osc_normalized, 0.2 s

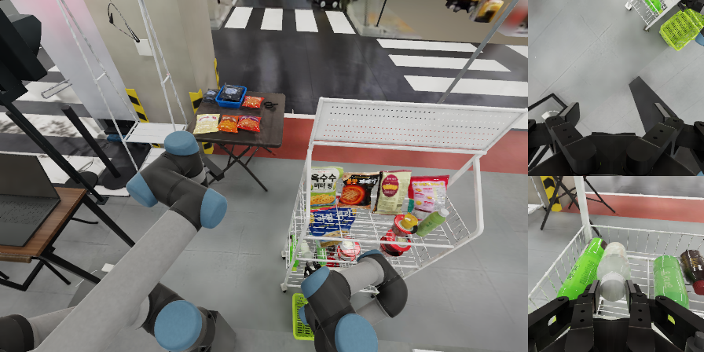R 394 -261 -374, 86 17 -49, 19 -98 -1, 30. L 334 243 306, 0 0 -100, -67 -74 0, 85. Camera -62 19 956, 65 3 -76, 7 -100 2

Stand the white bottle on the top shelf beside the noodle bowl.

[-0.030, -0.017, 0.056, -0.005, -0.002, 0.024, 0.61, 0.000, 0.000, 0.000, 0.000, 0.000, 0.000, -1.00]
